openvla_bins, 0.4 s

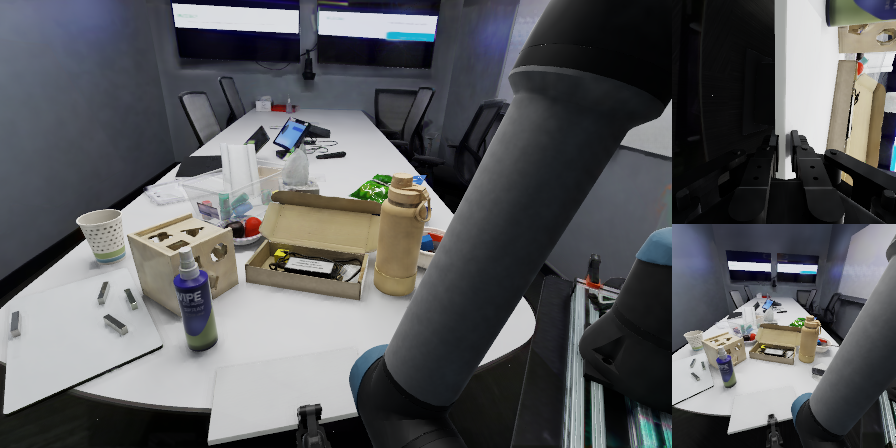R -40 270 441, -20 -1 98, -6 -100 -2, 10. Camera 446, 3 -90 -43

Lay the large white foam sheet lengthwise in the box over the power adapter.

129 78 109 129 136 132 1
